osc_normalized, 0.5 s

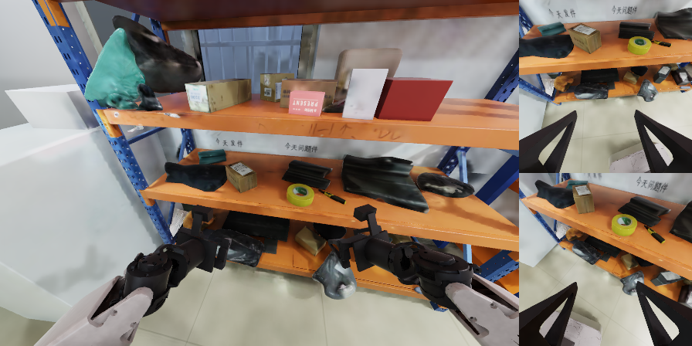R 433 -185 195, 77 25 -59, 32 -95 0, 89. L 435 185 198, 77 -25 -58, -31 -95 -1, 89. Base. Camera 150 60 608, 83 -1 -55, -1 -100 0

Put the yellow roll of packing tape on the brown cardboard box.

[0.000, 0.000, 0.000, 0.000, 0.000, 0.000, -0.98, 0.000, 0.000, 0.000, 0.000, 0.000, 0.000, -0.98, 0.154, 0.027, -0.015]
